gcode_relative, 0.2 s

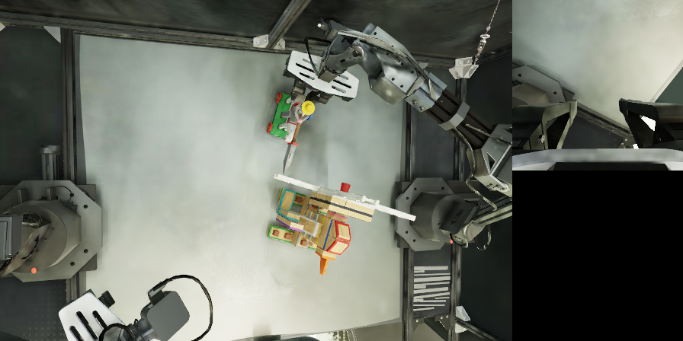R 288 -57 85, -17 5 -98, 29 96 0, 22. L -110 304 198, -5 -2 -100, -85 -52 5, 50. Camera 144 198 711, -3 -24 -97, 1 -97 24

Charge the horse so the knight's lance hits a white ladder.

T1 G91 G1 X-6.6 Y2.3 Z0.2 A0.0 B0.0 C0.0 S0.0
T2 G91 G1 X0.0 Y0.0 Z0.0 A0.0 B0.0 C0.0 S50.1
